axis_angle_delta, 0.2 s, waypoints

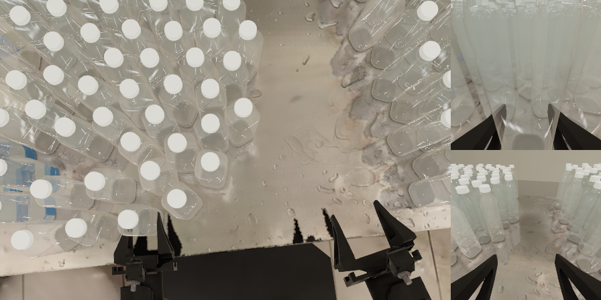R 260 -176 185, 95 21 -25, 21 -98 0, 66. L 290 164 69, 100 -3 -9, -3 -100 0, 47. Camera 267 23 872, 16 -2 -99, -10 -99 0

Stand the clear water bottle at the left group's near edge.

right rotation: 0.36 0.69 -0.63 0.1; gripper: 6.6
left position: 0.0 0.0 0.0; gripper: 6.6
